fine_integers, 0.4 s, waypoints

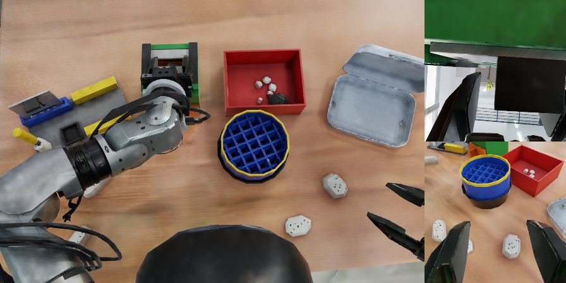R 147 -237 157, 59 70 -40, 73 -67 -9, 49. L 410 77 116, 87 -2 -50, 0 100 -4, 45. Camera 113 16 689, 25 -1 -97, -4 -100 0
14690,-23662,15732,-21089,-8529,-13191,4933,40961,7718,11618,-238,20895,-472,4546

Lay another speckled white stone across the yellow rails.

14604,-23568,15653,-21135,-8421,-13101,5040,38985,8305,13618,-962,20934,-733,4640
